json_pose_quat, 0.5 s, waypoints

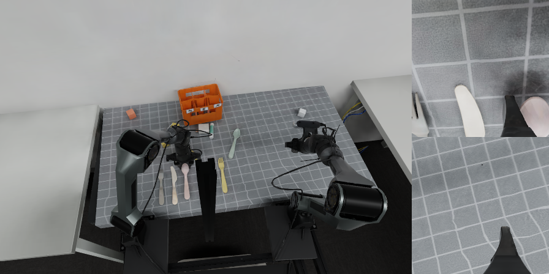R 236 -353 146, 46 -8 -88, -17 -98 0, 37. L 258 112 21, -11 1 -99, -4 -100 0, 30. Camera -200 46 970, 53 -3 -85, -10 -100 -2
{"right": {"position": [0.236, -0.353, 0.146], "rotation": [0.021, 0.967, -0.085, 0.239], "gripper": 0.037}, "left": {"position": [0.258, 0.112, 0.021], "rotation": [0.001, -0.998, 0.022, 0.057], "gripper": 0.030}}

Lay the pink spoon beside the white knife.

{"right": {"rotation": [0.022, 0.967, -0.085, 0.240], "gripper": 0.036}, "left": {"position": [0.256, 0.110, 0.019], "rotation": [0.002, -0.998, 0.024, 0.059], "gripper": 0.000}}
